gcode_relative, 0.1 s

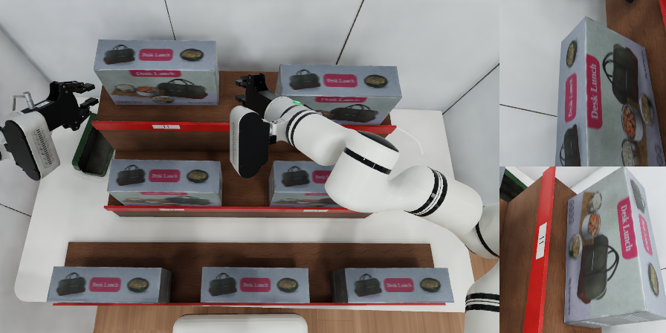R 524 8 388, 68 43 -60, 66 1 75, 23. L 523 304 368, 76 -41 -51, -56 -1 -83, 24. Camera 161 13 955, 35 -3 -94, 0 -100 3

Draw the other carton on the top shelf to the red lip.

T1 G91 G1 X2.2 Y4.3 Z-0.6 A0.0 B0.4 C0.0 S23.5
T2 G91 G1 X-0.2 Y3.8 Z0.2 A0.1 B-0.1 C0.1 S23.4
